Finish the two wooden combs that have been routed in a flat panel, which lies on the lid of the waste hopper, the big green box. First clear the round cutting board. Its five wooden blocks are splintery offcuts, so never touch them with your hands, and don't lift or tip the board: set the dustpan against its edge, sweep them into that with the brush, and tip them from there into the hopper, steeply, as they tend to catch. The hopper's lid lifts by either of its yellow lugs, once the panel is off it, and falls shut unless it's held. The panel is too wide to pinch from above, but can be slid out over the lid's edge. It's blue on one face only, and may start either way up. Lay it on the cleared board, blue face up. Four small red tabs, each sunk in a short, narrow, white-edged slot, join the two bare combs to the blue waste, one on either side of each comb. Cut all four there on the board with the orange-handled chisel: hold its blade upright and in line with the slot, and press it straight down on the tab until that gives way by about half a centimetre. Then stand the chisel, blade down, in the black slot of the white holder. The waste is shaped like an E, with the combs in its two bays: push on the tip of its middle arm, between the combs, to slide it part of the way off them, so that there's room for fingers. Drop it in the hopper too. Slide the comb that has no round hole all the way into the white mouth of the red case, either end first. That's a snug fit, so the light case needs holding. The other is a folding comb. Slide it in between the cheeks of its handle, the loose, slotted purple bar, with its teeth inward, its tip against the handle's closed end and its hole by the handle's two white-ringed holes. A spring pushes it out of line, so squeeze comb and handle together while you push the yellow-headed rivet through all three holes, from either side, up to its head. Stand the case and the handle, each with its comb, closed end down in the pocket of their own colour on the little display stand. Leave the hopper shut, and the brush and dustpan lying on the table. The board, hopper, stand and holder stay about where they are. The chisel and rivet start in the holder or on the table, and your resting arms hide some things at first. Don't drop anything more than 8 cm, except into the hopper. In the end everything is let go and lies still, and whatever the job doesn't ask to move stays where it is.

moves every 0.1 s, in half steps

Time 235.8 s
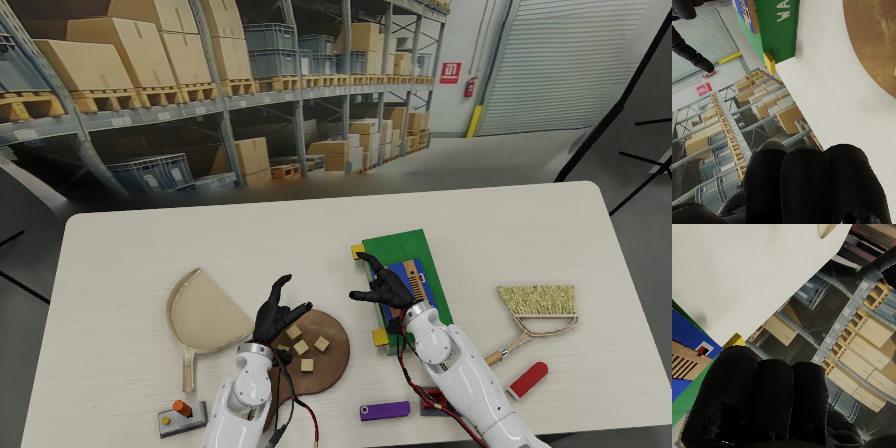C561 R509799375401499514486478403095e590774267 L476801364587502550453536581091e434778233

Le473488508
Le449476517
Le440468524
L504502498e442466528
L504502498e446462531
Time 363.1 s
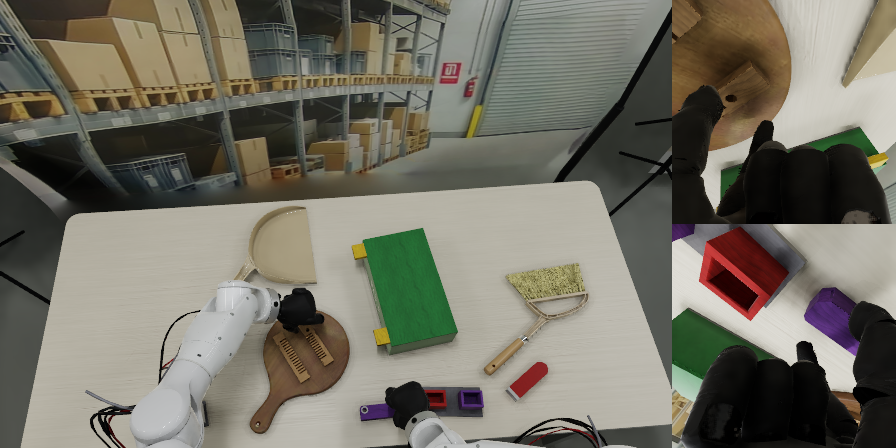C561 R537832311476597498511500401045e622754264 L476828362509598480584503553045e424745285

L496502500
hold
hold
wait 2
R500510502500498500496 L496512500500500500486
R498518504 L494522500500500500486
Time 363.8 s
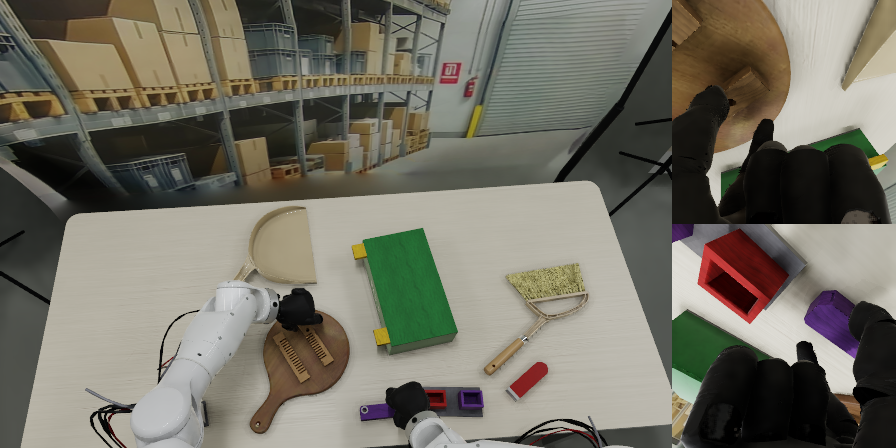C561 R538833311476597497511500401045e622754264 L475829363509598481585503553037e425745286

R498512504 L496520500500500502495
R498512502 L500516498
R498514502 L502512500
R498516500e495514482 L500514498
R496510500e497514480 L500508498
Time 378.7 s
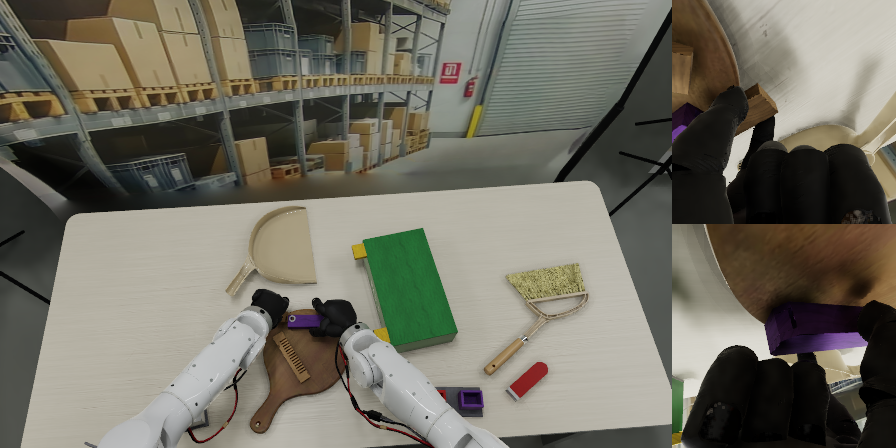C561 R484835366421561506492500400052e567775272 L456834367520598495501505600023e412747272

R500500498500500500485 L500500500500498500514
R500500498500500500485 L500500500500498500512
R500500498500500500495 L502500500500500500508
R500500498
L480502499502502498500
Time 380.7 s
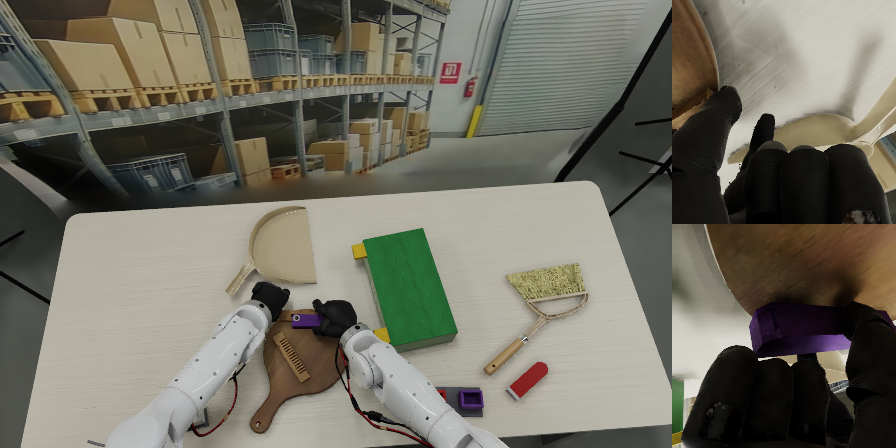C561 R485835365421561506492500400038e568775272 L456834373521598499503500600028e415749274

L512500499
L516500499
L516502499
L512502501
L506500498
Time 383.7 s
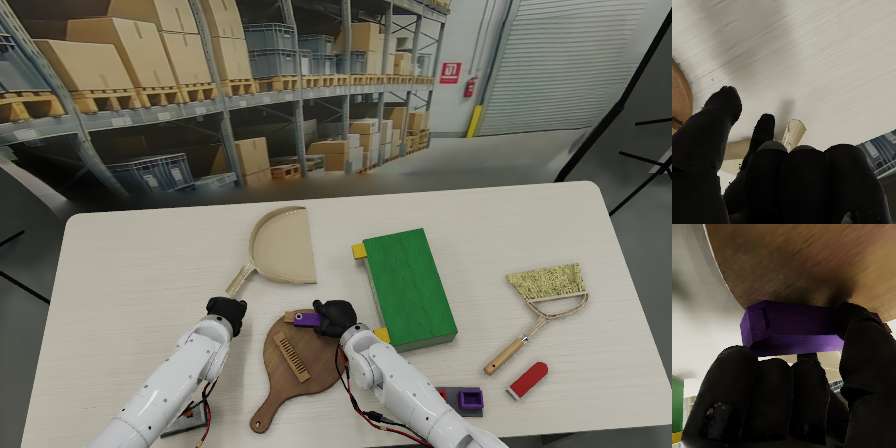C561 R484835365421561506492500400032e568775272 L432819356521598499478506597028e397736257

L446490460496484498500
L448490461496484498500
L446490460496484500500
L448488461496484500500
L448488461496484498500
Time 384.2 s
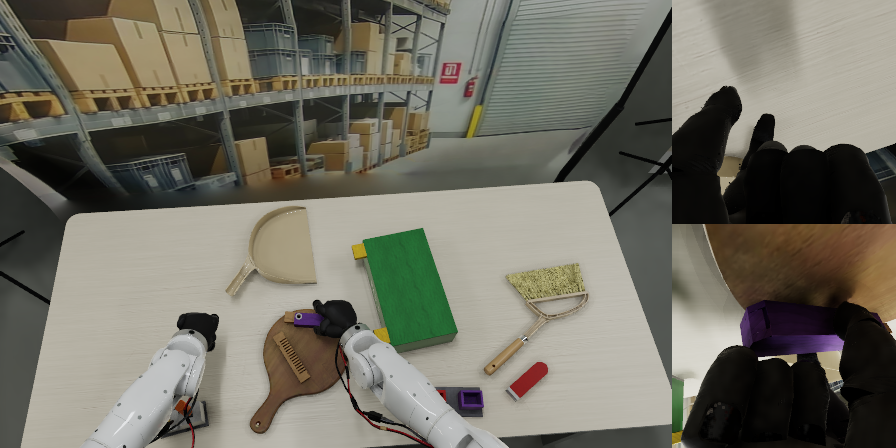C561 R484835365421561507492500400032e568775272 L417816346523597498464510593028e392730247

L446490460496484498500
L446490462498484500500
L448488463498484500500
L448490461496484498500
L447492458498484498500
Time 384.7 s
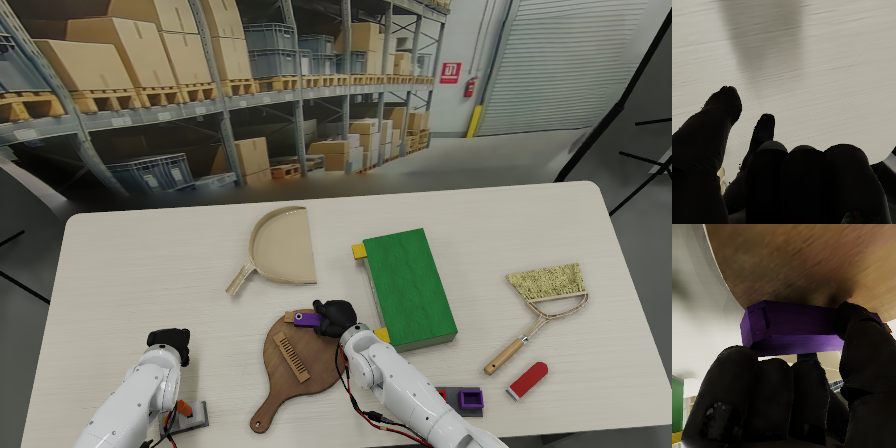C561 R484835365421561507492500400032e568775272 L403814335524597499451513586028e389722239

L449492457500486498500
L453498451502490496500
L457504447502492494500
L466512440507498492500
L474518438511504489500
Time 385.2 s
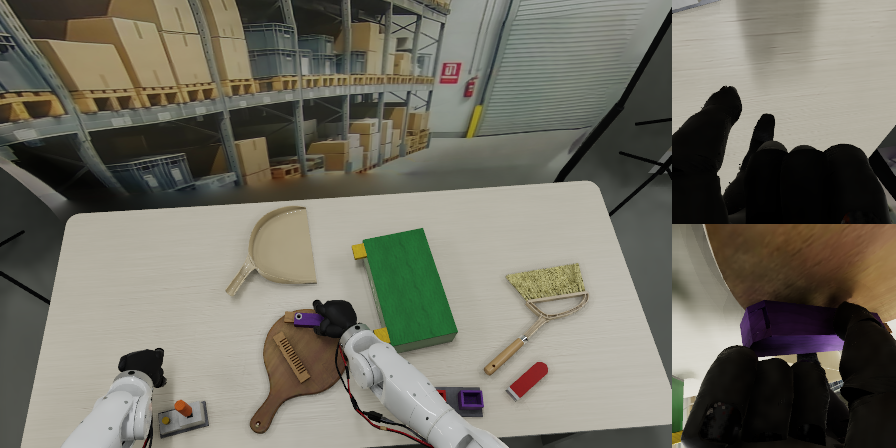C561 R484835365421561507492500400032e568775272 L393814323529595505446512584028e388713230

L488530433515510487500
L498536434519516485500
L499528454509510491500
L499526462509510493500
L510522471517514491500
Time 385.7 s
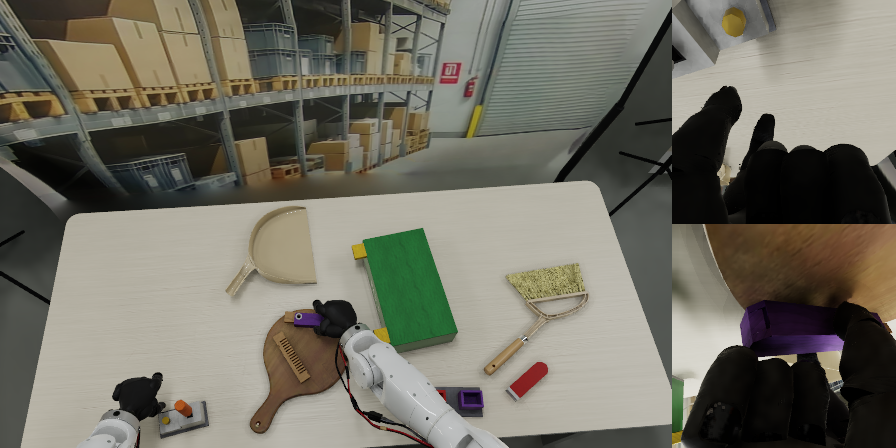C561 R484835365421561507492500400032e568775272 L393819312540590515458504591028e388709226

L507532458513512491500
L506520476506508494500
L501516482504506496500
L505512486508506495500
L503516480506506496500
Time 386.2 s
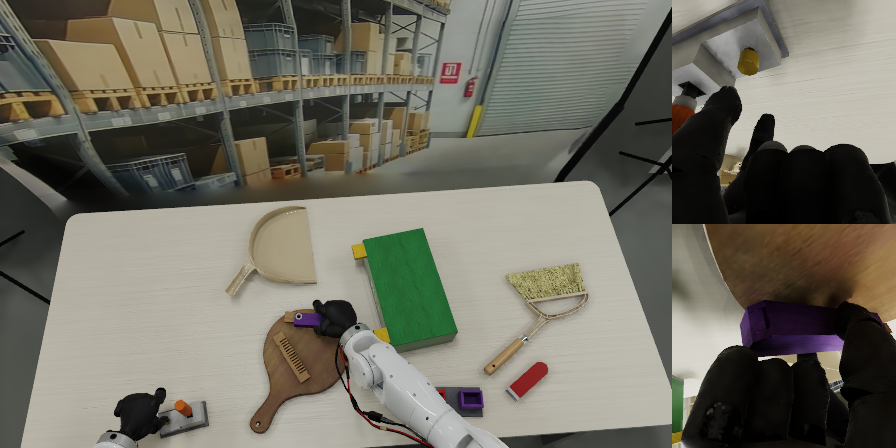C561 R484835365421561507492500400032e568775272 L395824306546587518465499594028e388711227

L503512484504506496500
L503510488504506496500
L503510488506504496500
L503510488506504496500
L503510488504504496500
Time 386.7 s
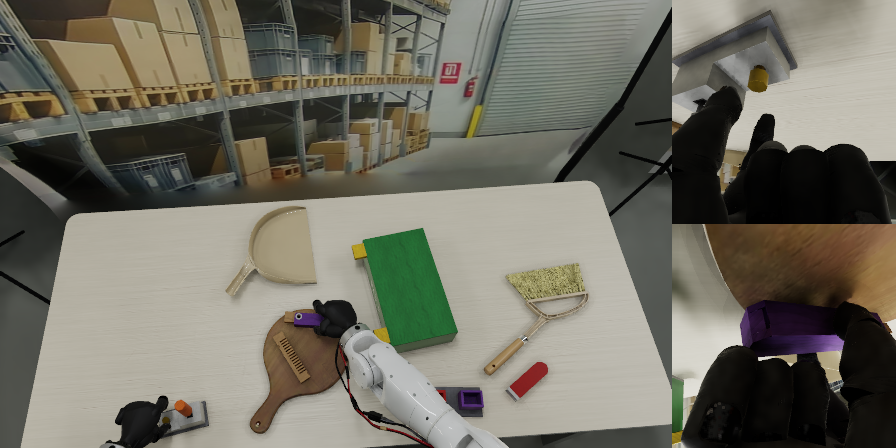C561 R484835365421561507492500400032e568775272 L397826303550584520469495595028e388714228

L500506494
L498504498
hold
hold
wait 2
L502510502506504504494
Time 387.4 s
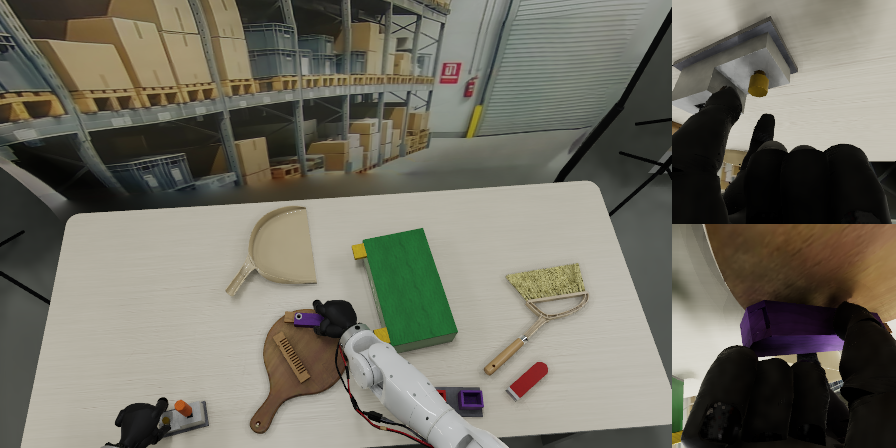C561 R484835365421561507492500400032e568775272 L396827302550584521470494595028e388715228

L504516504512504507494
L504516500508502505500
L500514498
L498514500
L498512500
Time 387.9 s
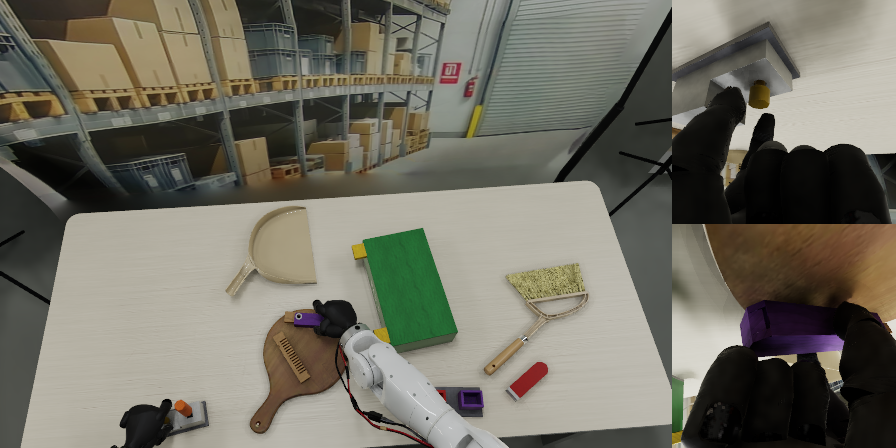C561 R484835365421561507492500400032e568775272 L397830303549584524472489595025e388719230

L498512500
L498514500
L498512500
L498506500
hold
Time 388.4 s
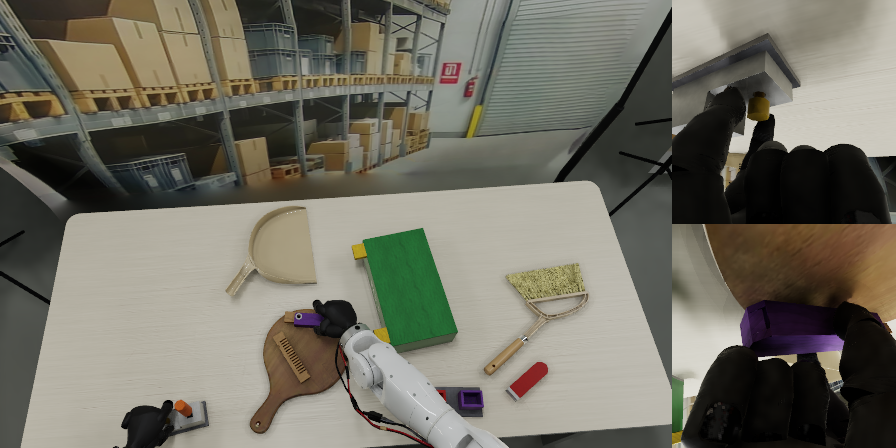C561 R484835365421561507492500400032e568775272 L397833303548584524472489595025e388721231

hold
hold
L498500500500500502476
L496500500500500500476
L498500500500500500492
L498500500500500500492
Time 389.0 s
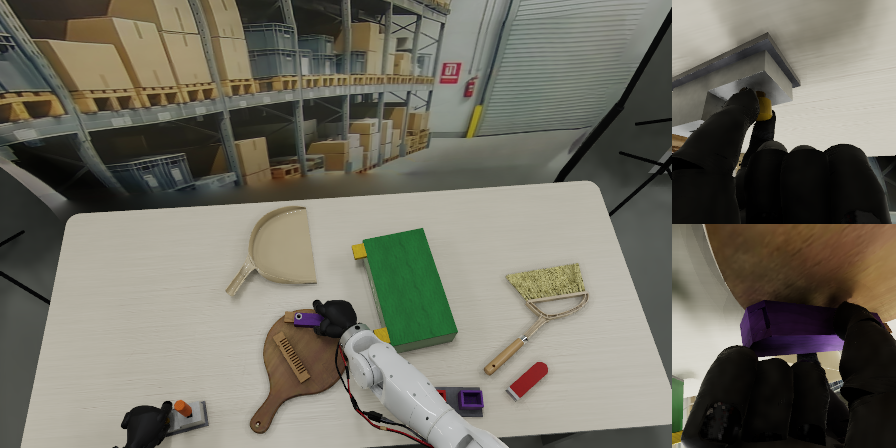C561 R484835365421561507492500400032e568775272 L397832303548584524472489595012e388720231

L498500500500500500492
hold
L498478500
L498456500
L500446524496500502492
L505450546492502501492
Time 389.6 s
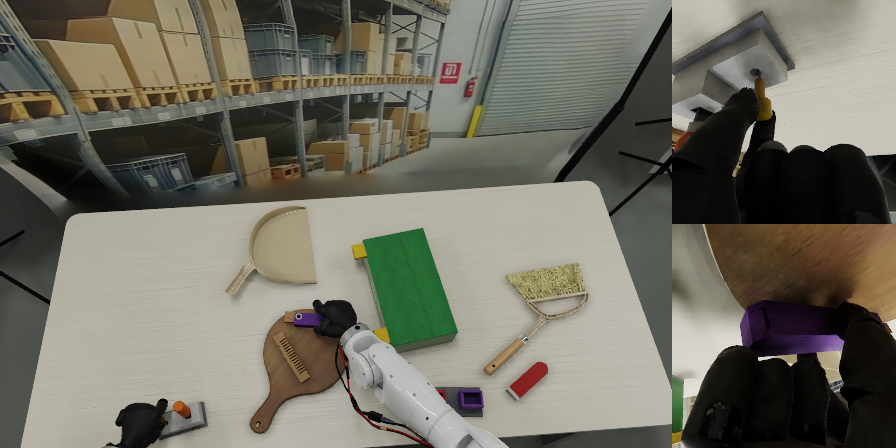C561 R484835365421561507492500400032e568775272 L396826304547586520472493596012e388715228

L508450567492502499492
L504456568490502499492
L503458570490504499492
L501458570490502499492
L503460572490502501492
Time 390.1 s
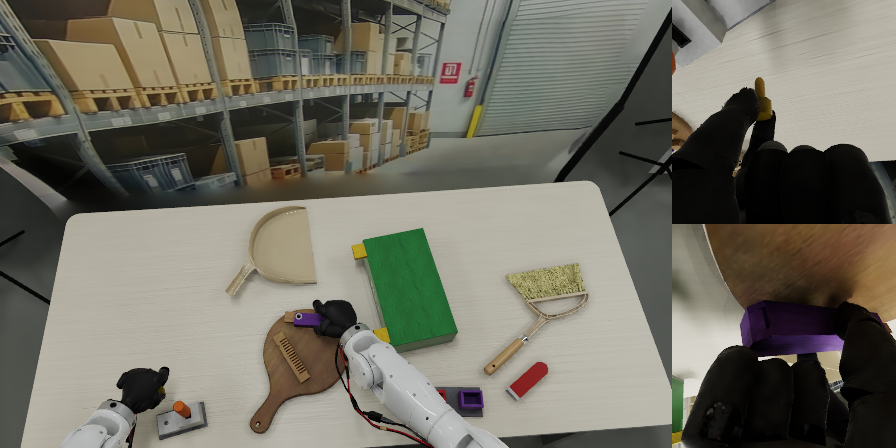C561 R484835365421561507492500400032e568775272 L396817319547588508474505596012e388713229

L507462573492502501492
L513464573494502500492
L517466571494502500492
L528472568496502500492
L536476564498502500492
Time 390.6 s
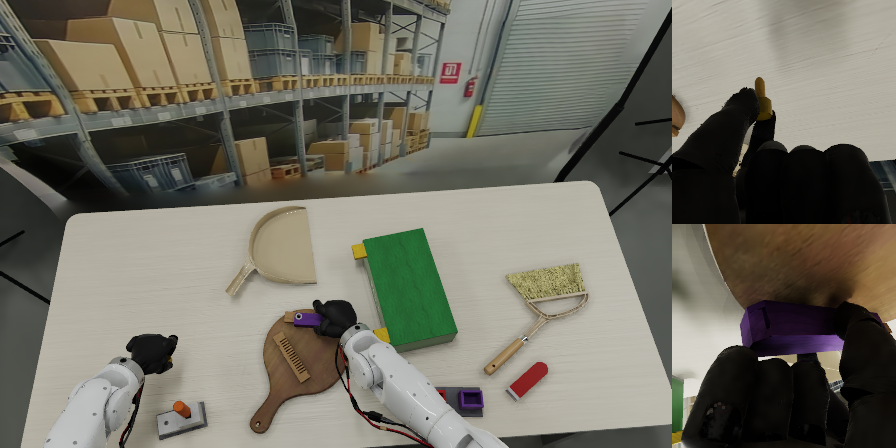C561 R484835365421561507492500400032e568775272 L400812334547588501475512596012e388718234

L544484555
L551488551
L559496542506502498492
L566498538508502499492
L566504530508502499492
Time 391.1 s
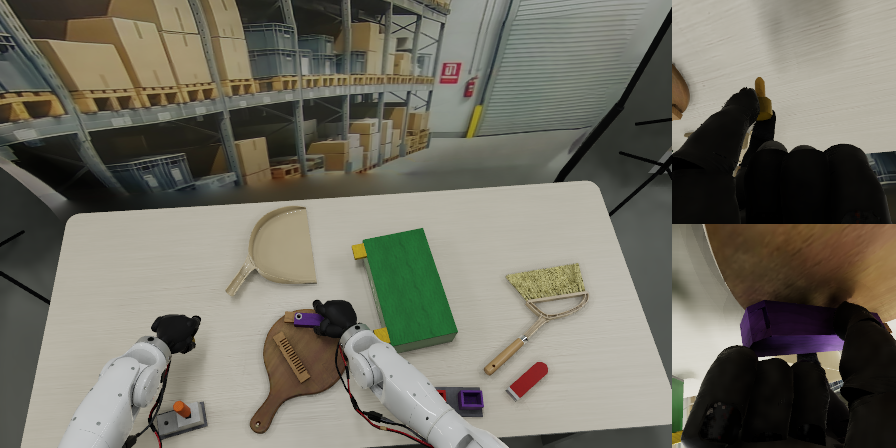C561 R484835365421561507492500400032e568775272 L414811346547588503475510596011e389725242

L568506527510502497492
L569508525510502497492
L569512523508502499492
L571510523508502499492e513538517
L569510523508502499492e515540517
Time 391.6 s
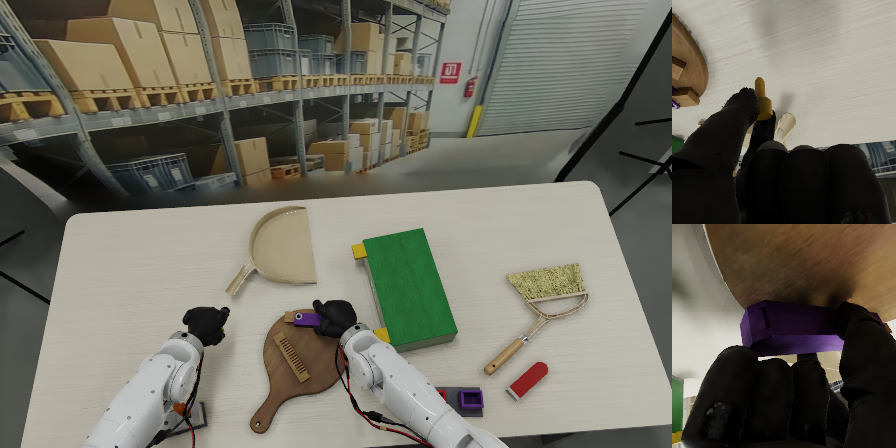C561 R484835365421561507492500400032e568775272 L430813352547588510475502597011e392732247

L569510523508500497492
L569508525510500497492
L569508525510502497492
L567510522508502499492
L563512524508500499492
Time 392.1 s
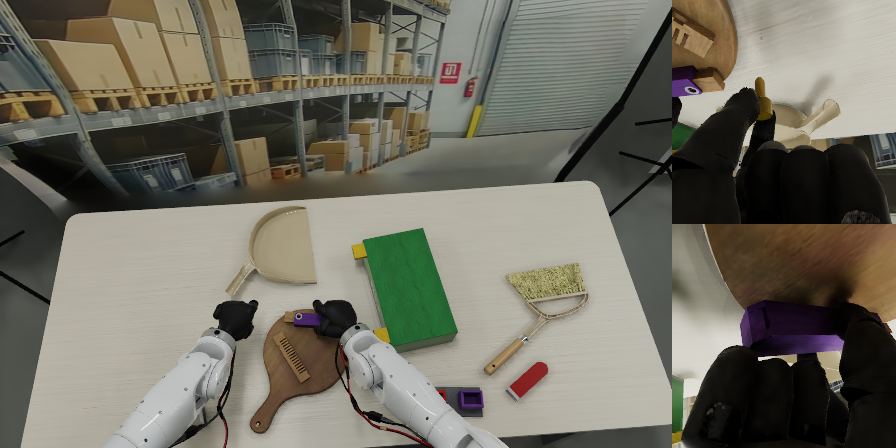C561 R484835365421561507492500400032e568775272 L446816359549586517475495597011e397740253

L565510524508500499492
L565512524508502499492
L559510522508502499492
L535506514
L529508510504500500492
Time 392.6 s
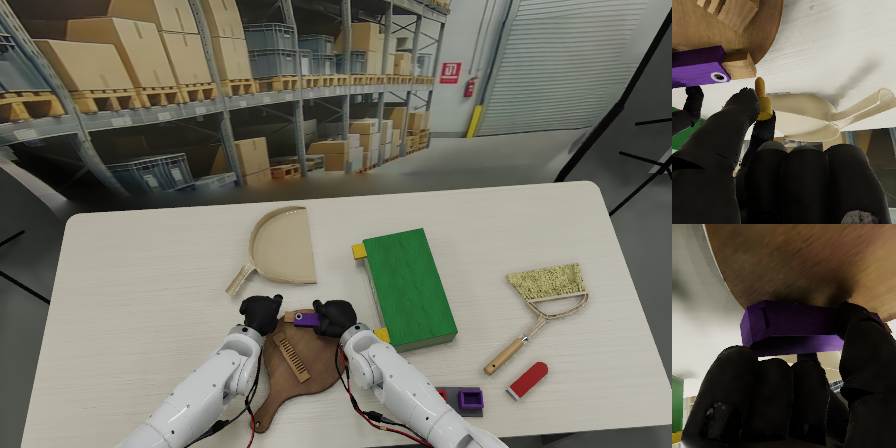C561 R484835365421561507492500400032e568775272 L460819364549584522475490596011e403747259

L529508510
L534508508
L524508508
L516504507502500500492
L514502505
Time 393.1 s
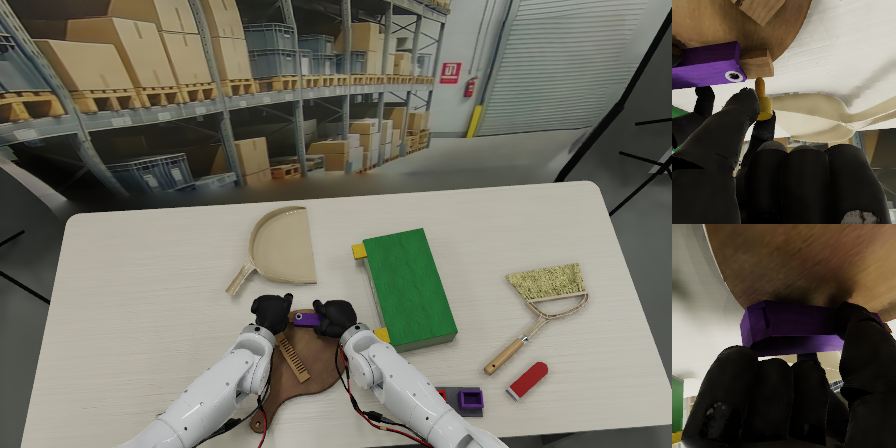C561 R484835365421561507492500400032e568775272 L466821365549584523475489596011e407750262

L514504505
L514504505
L514504503
L514504503
L510502503
